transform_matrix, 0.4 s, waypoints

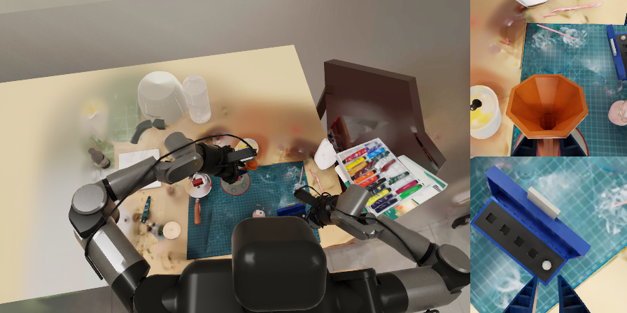R 276 -229 57, 16 22 -96, 82 -57 0, 17. L 411 1 189, 13 -64 -76, -99 -16 -3, 16. Camera 19 37 1217, 39 -1 -92, -3 -100 -1
right matrix: 0.550 0.820 0.161 0.276 0.789 -0.573 0.223 -0.229 0.275 0.005 -0.961 0.057; gripper: 0.017
left matrix: 0.097 -0.987 0.126 0.411 -0.753 -0.156 -0.639 0.001 0.651 -0.033 -0.759 0.189; gripper: 0.016

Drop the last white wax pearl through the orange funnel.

right matrix: 0.550 0.820 0.161 0.278 0.789 -0.573 0.224 -0.221 0.276 0.004 -0.961 0.027; gripper: 0.018
left matrix: 0.099 -0.987 0.126 0.411 -0.753 -0.157 -0.640 0.001 0.651 -0.031 -0.758 0.189; gripper: 0.000
